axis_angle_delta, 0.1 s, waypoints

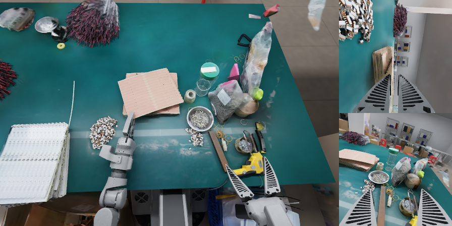R 353 -252 177, 91 2 -41, 14 -95 28, 119. L 584 183 68, 99 -14 -5, 6 6 100, 19. Camera 332 32 728, 37 -3 -93, -3 -100 2

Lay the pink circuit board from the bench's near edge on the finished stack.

left position: -0.4 0.0 -0.6; rotation: -0.41 0.60 -0.69 0.2; gripper: 7.4
